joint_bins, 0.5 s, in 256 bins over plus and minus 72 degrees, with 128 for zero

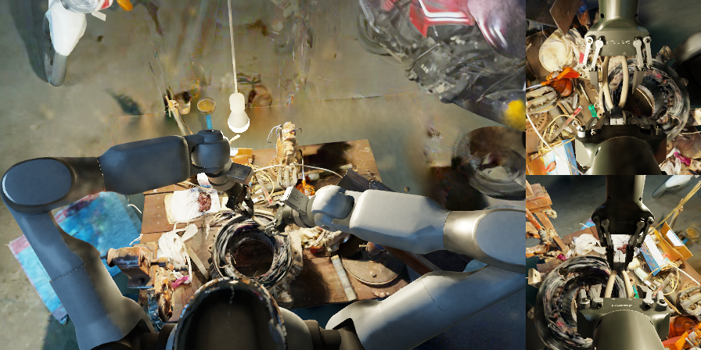R joints -99 -49 55 132 106 -17 -6, 355 -56 249, 25 52 -82, 91 -42 1, 69. L joints 124 63 -84 -102 -63 23 55, 375 -16 247, -16 -32 -93, -91 42 0, 25. Camera -2 -31 1217, 46 -2 -89, -2 -100 2

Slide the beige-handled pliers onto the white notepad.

158 146 106 133 90 124 98 173 126 128 131 128 127 125 128 0
